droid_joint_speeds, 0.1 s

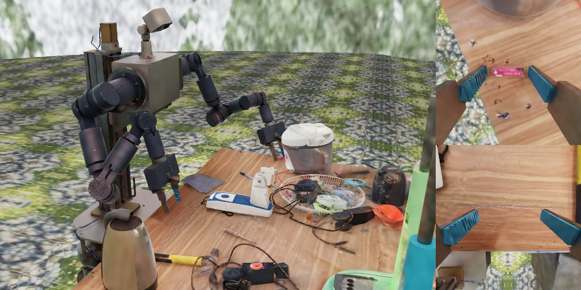R joints 121 -66 60 132 35 -128 -131, 307 -436 99, 28 -2 -96, 1 -100 2, 92. L joints -110 -78 123 -104 -16 90 -12, 519 338 20, 38 -16 -91, -42 -91 -1, 61. Camera 950 -1740 846, -32 88 -34, 94 34 0

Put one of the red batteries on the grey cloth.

[0.00, 0.00, 0.00, 0.00, 0.00, 0.00, 0.00, 0.00, 0.02, 0.00, 0.00, 0.03, 0.01, -0.03, 0.01, 0.36]
